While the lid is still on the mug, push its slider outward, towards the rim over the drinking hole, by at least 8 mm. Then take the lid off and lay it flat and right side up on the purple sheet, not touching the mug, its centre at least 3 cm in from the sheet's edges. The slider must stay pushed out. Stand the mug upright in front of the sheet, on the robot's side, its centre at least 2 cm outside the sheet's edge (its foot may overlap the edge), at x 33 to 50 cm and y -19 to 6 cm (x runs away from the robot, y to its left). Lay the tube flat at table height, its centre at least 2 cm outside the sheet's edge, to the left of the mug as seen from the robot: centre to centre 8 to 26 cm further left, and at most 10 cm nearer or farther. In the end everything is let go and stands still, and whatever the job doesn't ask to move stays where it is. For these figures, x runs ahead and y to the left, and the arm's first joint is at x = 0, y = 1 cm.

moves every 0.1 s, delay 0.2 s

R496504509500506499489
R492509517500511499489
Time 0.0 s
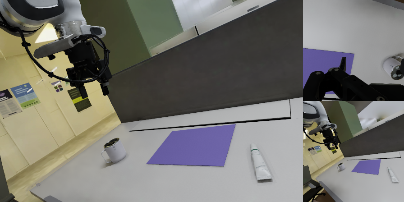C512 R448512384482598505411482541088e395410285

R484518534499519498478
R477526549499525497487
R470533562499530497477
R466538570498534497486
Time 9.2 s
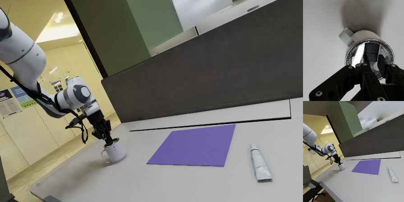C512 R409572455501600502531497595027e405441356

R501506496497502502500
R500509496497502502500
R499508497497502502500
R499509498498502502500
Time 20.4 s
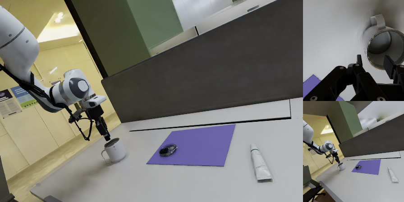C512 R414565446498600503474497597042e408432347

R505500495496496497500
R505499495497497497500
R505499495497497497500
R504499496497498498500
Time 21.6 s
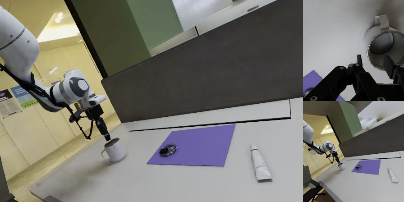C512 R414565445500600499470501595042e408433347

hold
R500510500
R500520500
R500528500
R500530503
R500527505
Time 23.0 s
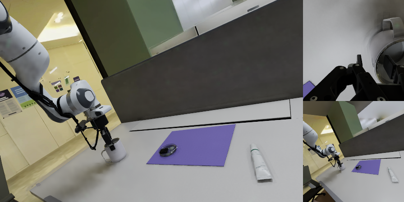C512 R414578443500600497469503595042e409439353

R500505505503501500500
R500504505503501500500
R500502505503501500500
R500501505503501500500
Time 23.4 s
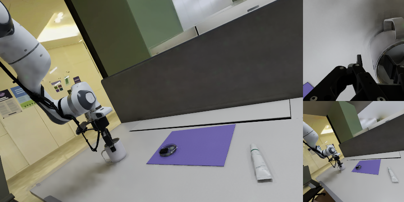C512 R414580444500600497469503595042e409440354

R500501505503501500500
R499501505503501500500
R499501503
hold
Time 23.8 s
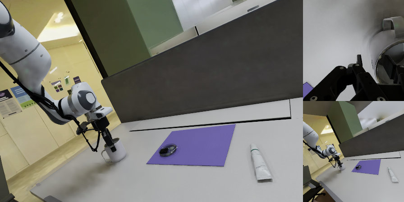C512 R415580444500600498469502595042e409440354

hold
hold
hold
R500500498
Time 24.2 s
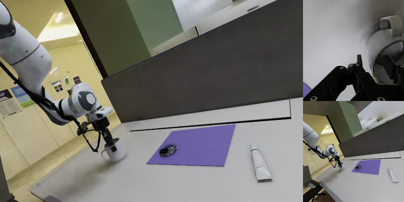C512 R414581445500600499469501595042e409441355

R500499498
R500499498
hold
hold
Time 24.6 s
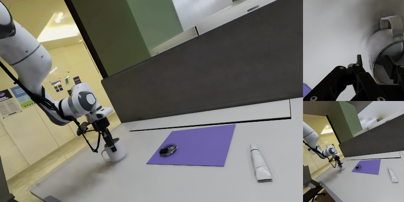C512 R414581445500600499469501595042e409441355

hold
R500499499500500500460
R500499499500500500460
R500499499500500500462
R500499500500500500471
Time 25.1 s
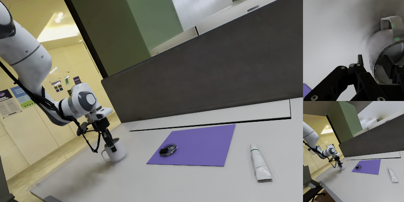C512 R414581445500600499470501595034e409441355

R500499500500500500480
R500499500500500500489
R500495497500500500492
R500490496500500500492
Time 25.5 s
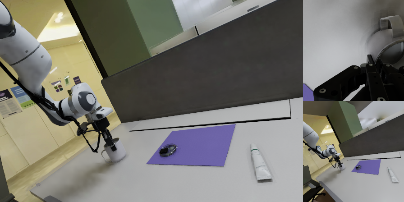C512 R414581445500600500470500595009e409441355

R500484497500500500492
R500478498
R500478500
R500479501
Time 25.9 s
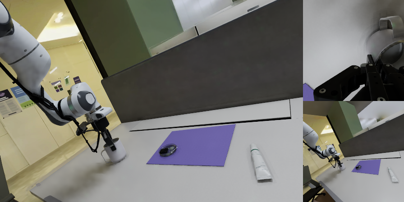C512 R414580445500600500470500595009e409440354

R500485500
R499489499
R499492498
R499494498
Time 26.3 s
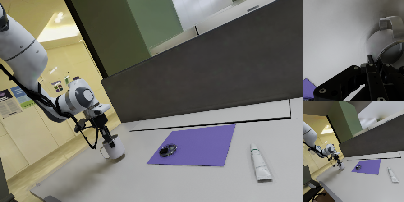C512 R415576445501600501470499595009e408438352

R499494498
R499494498
R499494499
R498495500
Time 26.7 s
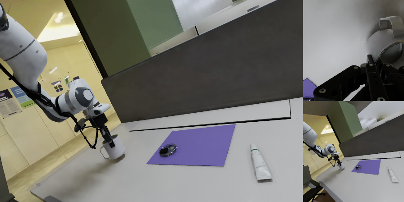C512 R415576445501600501470500595009e408437352

R498497501
R498499502
R498501502
R499501502
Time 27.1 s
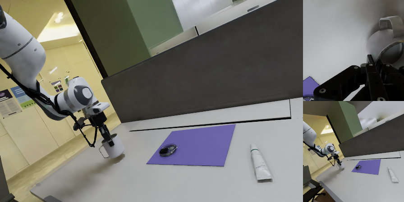C512 R415574444501600500470501595009e408437351

R500501502
R500501502
R501501502
R501501501
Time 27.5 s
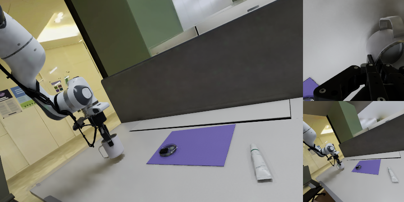C512 R414574444500600500470501595009e408436351

R501502501
R500502501
R500502501
R506502492
R513502484
R525501467
R534500453
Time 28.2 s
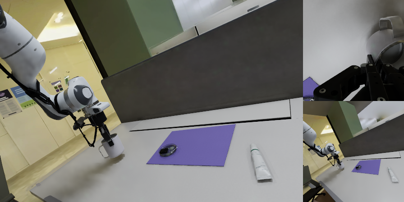C512 R415574444500600499470501595009e409436351

R540497443
R543493437
R543491434503500499492
R541490433503499499492
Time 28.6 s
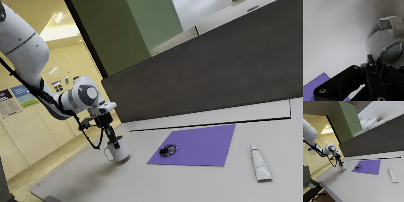C512 R425576434499600497470503595009e412434347

R540490433503499499492
R539490434503500498492
R539490435503500498492
R539490436504500498492
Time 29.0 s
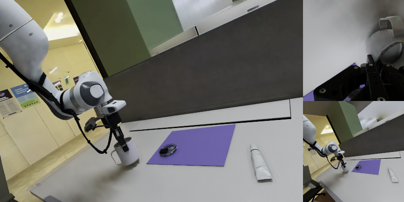C512 R439576417498600497469503595009e417428339

R539491436504500499492
R540491436504500498492
R539493439503500498492
R537495442503499498492
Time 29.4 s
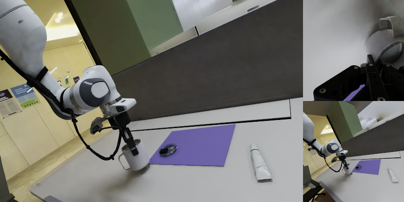C512 R453575399498600497470502595009e420424331

R528501453503499498492
R522507463503499498492
R512511477503500498492
R506515487503500498492
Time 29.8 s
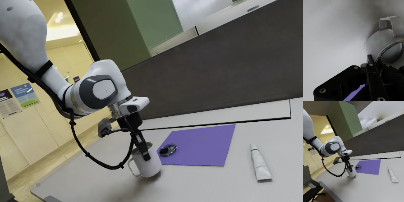C512 R464576383498600497470502595009e423422326

R502515494503500497492
R501515497502500497492
R502511498502500498492
R502506499502500498492
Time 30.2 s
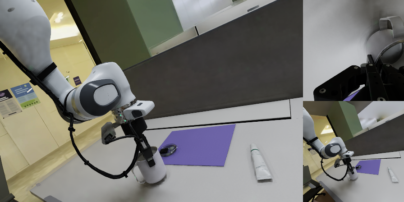C512 R466579379498600498470501595009e425422326

R502503499502500498528
R502501499502500498528
R502501499502500498527
R502501499501500498518
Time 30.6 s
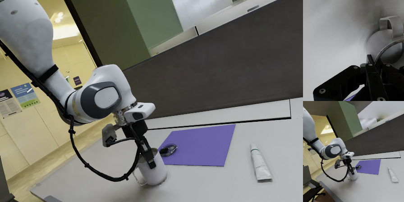C512 R466580379498600498470501595014e426423326

R502502498501500498509
R501502498
R501502498
R501502498
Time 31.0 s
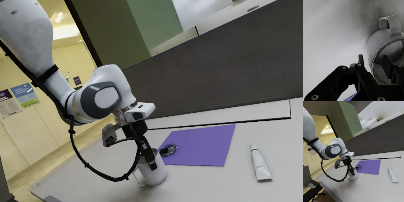C512 R467580379498600499470501595037e426423326

R501502498
R499502498
R498502498
R499501499
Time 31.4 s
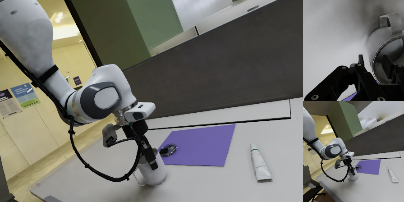C512 R467580379499600499470500595037e426423327

hold
hold
hold
R500489500
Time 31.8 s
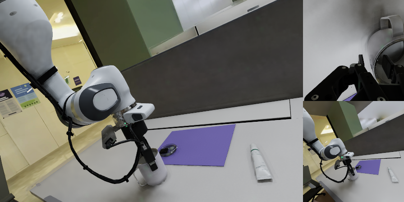C512 R467581378500600500469500595037e425423326

R500479501
R505458500500499500500
R509439497500498500500
R532441490499492501500
R555450484499487501500
R574469479499481502507
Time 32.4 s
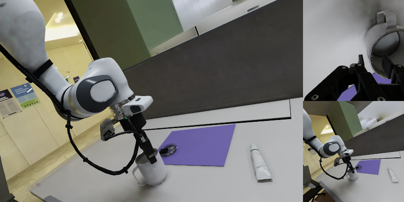C512 R469573380501600501468500595037e423420323

R584486477499478502507
R586502480498474503510
R585514485498471503506
R583525489498469504507
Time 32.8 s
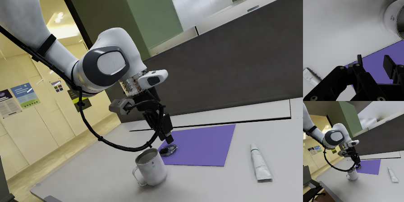C512 R490562374503600501451501587043e424418316

R582533492499468504500
R581539494499468505506
R580543496500468505500
R571540499501470505507
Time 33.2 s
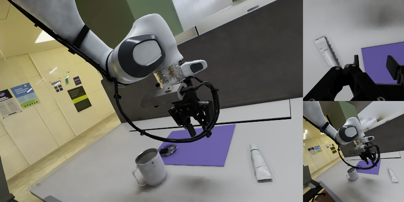C512 R515567367504600499427504568051e437426319

R563536500501472504500
R549528503501477504500
R538520504501480504500
R523510506500486503500
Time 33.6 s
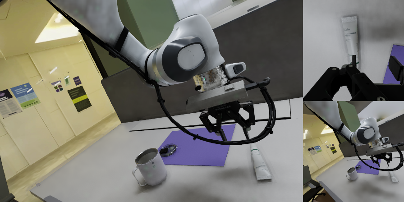C512 R535578364503600499410503544058e453438321

R513503506500491503500
R506499506500495503500
R502497505501497503500
R501497503501498503500
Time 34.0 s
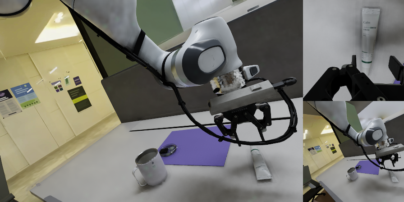C512 R542583364502600499405502532058e458445321

R501498502501499503500
R501498501
hold
hold
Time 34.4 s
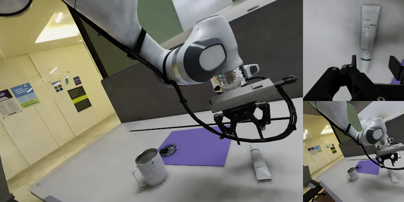C512 R542582365501600500405501531058e459445320

hold
hold
hold
hold
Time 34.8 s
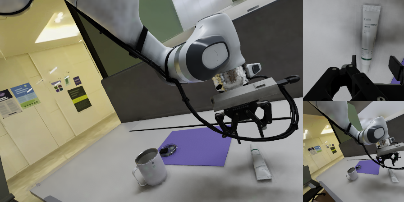C512 R543582365500600500405499530058e460446320

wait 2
R501509498
R501519497499502500500
R501519497
R503523498
R505523499
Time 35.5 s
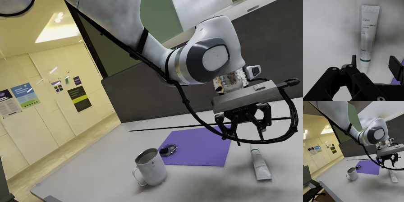C512 R542584365498600500405499530058e460447320

R506522500500502497500
R507520500501502497500
R507514501501502497500
R507511501500502497500
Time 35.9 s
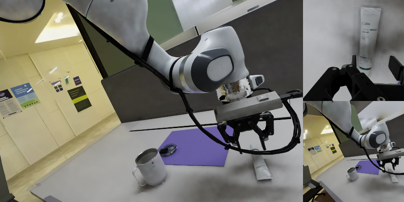C512 R541590365497600499405497531058e462451321

R507510501500502497500
R506510501500502497500
R506511500500501497500
R505511500500501497500
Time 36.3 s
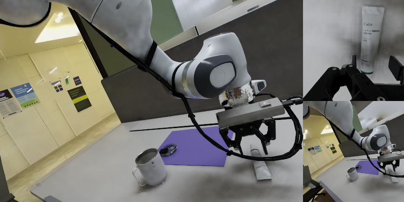C512 R542593365497600500405497531058e464453321

R506510500500501497500
R506507500500501497500
R506505500500501497500
R506503500500501497500
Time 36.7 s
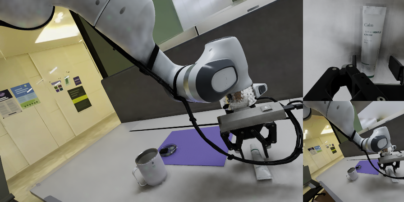C512 R541596365497600500405497531058e464455321

R506502500500501497500
R504501500500501497500
R502501500
hold
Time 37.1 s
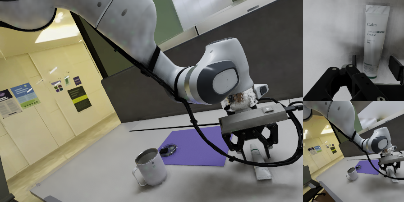C512 R543597365498600500405498531058e465455322

hold
R498500500
R498499500
R498499499
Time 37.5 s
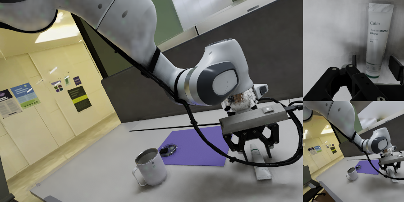C512 R543597365500600500405500531058e465456322

R498499499
R498499499
R498499499
hold
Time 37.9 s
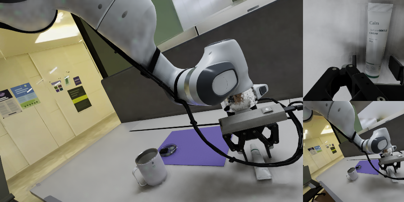C512 R543597365500600500405500532058e465456322

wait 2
R500498500
R500498500500500500460
R500498500500500500460
R500498500500500500460
R499498500500500500460
R499498499500500500464
